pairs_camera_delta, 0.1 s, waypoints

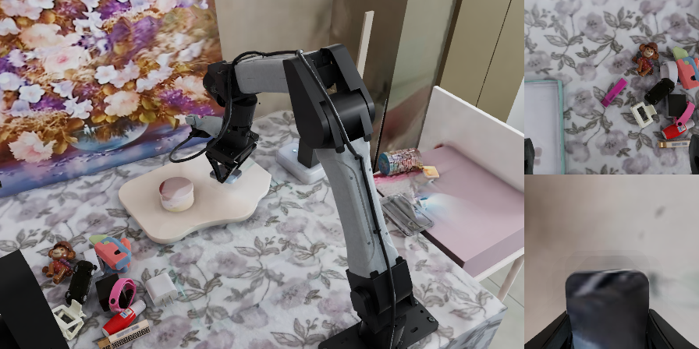R -74 -7 1021, -20 71 67, 51 -51 69, 45. L -389 31 584, -23 42 88, 88 -29 37, 98. Camera 706, 0 -77 -64

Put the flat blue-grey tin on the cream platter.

R: position x=-13 y=-3 z=+20 rotation rx=+3.1 ry=+0.0 rz=+0.2 grip=-45 | L: position x=+0 y=+0 z=+0
